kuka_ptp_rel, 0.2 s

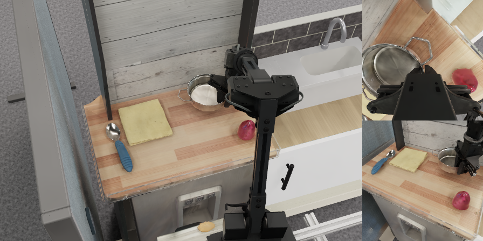R joints -16 20 14 9 51 27, 337 -75 51, 8 8 -99, -74 -66 -12, 6. Camera -283 225 897, 56 -18 -81, -30 -96 0

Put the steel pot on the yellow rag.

PTP_REL {A1 -0.03, A2 0.04, A3 -0.18, A4 0.01, A5 0.18, A6 -0.03}
GRIP(0.0)
